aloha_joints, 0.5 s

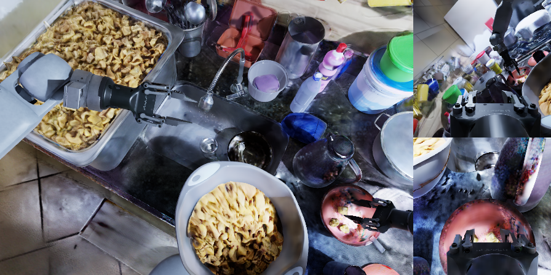R joints -142 -45 66 72 65 2 -51, 530 -264 86, 6 53 -85, 98 -18 -4, 50. L joints 142 -4 -105 -101 -53 -27 56, 454 245 402, 36 -90 -25, -75 -13 -64, 49. Camera 219 84 926, 35 17 -92, 47 -88 1
[2.486, -0.077, -1.830, -1.757, -0.929, -0.478, 0.977, 0.48, -2.476, -0.784, 1.149, 1.259, 1.141, 0.041, -0.886, 0.49]

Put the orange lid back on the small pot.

[2.486, -0.077, -1.830, -1.757, -0.929, -0.478, 0.977, 0.49, -2.421, -0.756, 1.142, 1.283, 1.132, 0.024, -0.919, 0.49]
